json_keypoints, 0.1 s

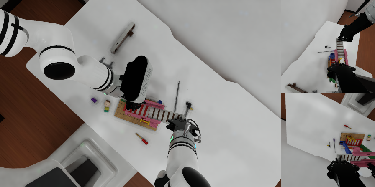R 400 -118 257, 39 6 -92, -45 88 -13, 8. L 364 17 248, 19 -43 -88, -88 -46 3, 7. Camera 319 -14 843, 9 9 -99, 68 -73 0
{"right": {"points": [353.9, -125.0, 367.8, 406.5, -130.3, 259.2, 394.1, -105.9, 255.5]}, "left": {"points": [340.3, 68.3, 354.0, 351.9, 11.1, 248.4, 375.4, 23.5, 247.6]}}

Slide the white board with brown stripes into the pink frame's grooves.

{"right": {"points": [353.1, -120.3, 369.0, 403.4, -119.0, 259.6, 394.1, -101.4, 257.4]}, "left": {"points": [343.0, 65.7, 356.2, 359.1, 8.9, 251.3, 376.8, 18.2, 250.8]}}
